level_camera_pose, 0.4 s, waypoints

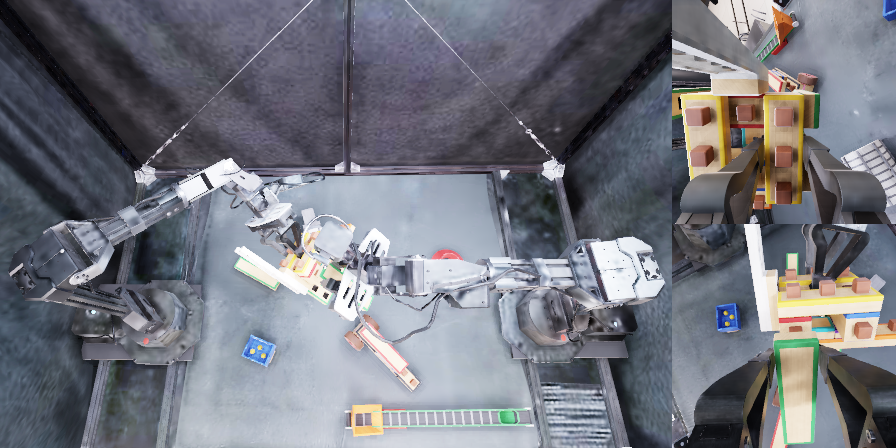R -25 720 215, -59 77 25, 44 5 90, 31. L -98 809 283, 57 61 -54, -59 77 25, 31. Camera 1056, -2 92 40, 100 2 0
R494680304441577525544505590031 L475702321557561446441577525031

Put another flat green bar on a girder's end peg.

R492683304442578525544504590000 L476702320558561445442577525000
